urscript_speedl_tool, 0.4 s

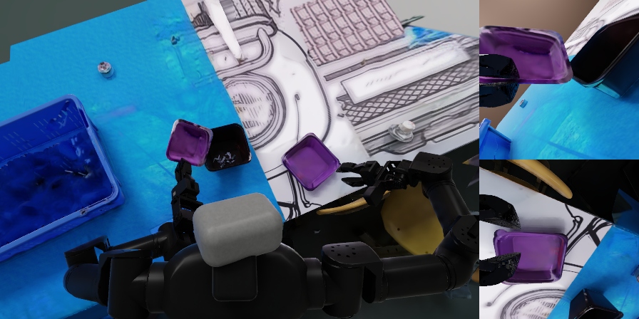R 375 1204 324, -53 82 21, -57 -53 63, 39. L -211 1123 354, -19 41 89, -68 60 -42, 2. Camera 1323, -1 95 31, 100 1 0

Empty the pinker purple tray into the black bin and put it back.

speedl(in_tool([0.000, 0.000, 0.000, 0.00, 0.00, 0.00]), a=5) # right
rq_move(143) # right
speedl(in_tool([-0.001, 0.124, -0.008, -0.44, 0.11, -0.94]), a=5) # left
rq_move(255) # left
